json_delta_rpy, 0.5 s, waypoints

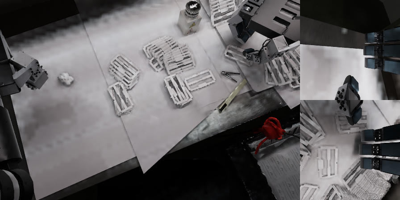R 606 -236 42, 4 -16 -99, -98 -19 -1, 26, tips -111 -69 128, -99 -99 125, -74 -116 126, -52 -136 121. L 488 363 120, -9 17 -98, 45 89 12, 43, tips -109 64 133, -109 113 132, -84 131 132, -61 150 125. Camera 288 57 547, 29 -1 -96, -2 -100 0

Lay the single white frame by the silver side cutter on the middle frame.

{"right": {"position": {"x": -3.0, "y": -2.2, "z": -4.0}, "rotation": {"roll": 0.2, "pitch": 0.0, "yaw": -11.7}, "thumb": {"thumb_x": -0.1, "thumb_y": -0.1, "thumb_z": -0.1}, "index": {"index_x": 0.2, "index_y": 0.3, "index_z": -0.1}, "ring": {"ring_x": 0.7, "ring_y": 1.0, "ring_z": -0.4}}, "left": {"position": {"x": -0.1, "y": -0.2, "z": 0.1}, "rotation": {"roll": 0.0, "pitch": 0.1, "yaw": 0.0}, "thumb": {"thumb_x": 0.0, "thumb_y": -0.3, "thumb_z": 0.2}, "index": {"index_x": -0.5, "index_y": 0.7, "index_z": 0.1}, "middle": {"middle_x": 0.1, "middle_y": -0.1, "middle_z": 0.0}}}
